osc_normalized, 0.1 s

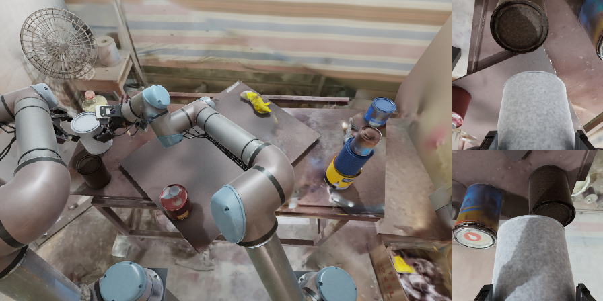R 489 485 296, 2 82 -58, -100 4 1, 84. L 479 555 299, 21 -67 -71, 95 31 -1, 79. Camera -122 34 1061, 57 -1 -82, 2 -100 3

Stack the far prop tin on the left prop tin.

[-0.019, 0.027, -0.019, -0.001, -0.006, 0.008, -0.67, -0.019, 0.027, -0.019, 0.000, 0.000, 0.000, -0.59]
